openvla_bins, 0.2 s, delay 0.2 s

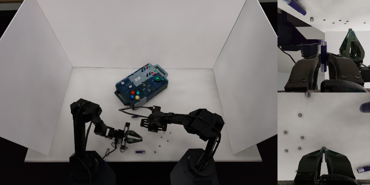R 90 233 1047, 4 52 85, -97 -18 15, 2. L 8 266 974, 96 24 12, 15 -85 50, 12. Camera 1078, -2 -51 -86

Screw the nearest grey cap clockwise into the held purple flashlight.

114 130 104 129 114 103 0 128 128 128 128 128 128 0
